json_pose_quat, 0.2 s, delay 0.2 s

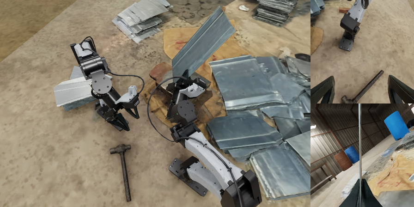R 205 -47 412, 89 34 30, 45 -72 -53, 2. L -51 17 323, -2 -78 -63, -93 -21 29, 69. Camera -238 -241 886, 45 35 -82, 62 -79 0
{"right": {"position": [0.205, -0.047, 0.412], "rotation": [0.366, -0.589, 0.066, -0.718], "gripper": 0.002}, "left": {"position": [-0.051, 0.017, 0.323], "rotation": [0.358, 0.742, -0.515, 0.237], "gripper": 0.069}}

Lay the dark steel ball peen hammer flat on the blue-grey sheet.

{"right": {"position": [0.193, -0.031, 0.391], "rotation": [0.432, -0.614, 0.157, -0.641], "gripper": 0.000}, "left": {"position": [-0.081, 0.020, 0.274], "rotation": [0.330, 0.668, -0.630, 0.220]}}
